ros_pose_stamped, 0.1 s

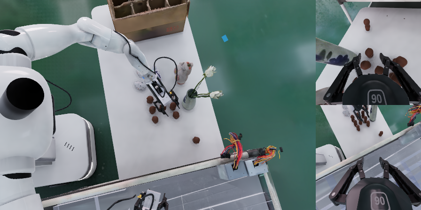R 380 -325 327, 26 43 -86, 91 -40 8, 58. L 528 52 68, 40 -59 -70, -89 -42 -16, 69. Camera 404 -215 1333, 4 24 -97, 99 -15 0
right_pose: {position: {x: 0.3801, y: -0.3254, z: 0.3265}, orientation: {x: -0.804, y: -0.535, z: -0.237, w: 0.108}}
right_gripper: {position: 0.0580}
left_pose: {position: {x: 0.5280, y: 0.0523, z: 0.0677}, orientation: {x: 0.762, y: -0.519, z: 0.360, w: 0.141}}
left_gripper: {position: 0.0694}

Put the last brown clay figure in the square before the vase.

right_pose: {position: {x: 0.3967, y: -0.3136, z: 0.3196}, orientation: {x: -0.816, y: -0.520, z: -0.230, w: 0.106}}
right_gripper: {position: 0.0566}
left_pose: {position: {x: 0.5197, y: 0.0733, z: 0.0963}, orientation: {x: 0.761, y: -0.529, z: 0.346, w: 0.148}}
left_gripper: {position: 0.0704}
